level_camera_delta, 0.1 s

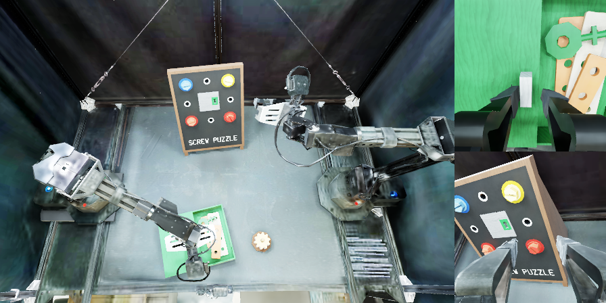R 108 631 480, -43 41 81, 88 40 27, 39. L -108 906 123, -1 100 1, 97 1 26, 21. Camera 962, 0 90 44, 100 0 0

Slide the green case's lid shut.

R492508495501498497501 L538497511500500499499
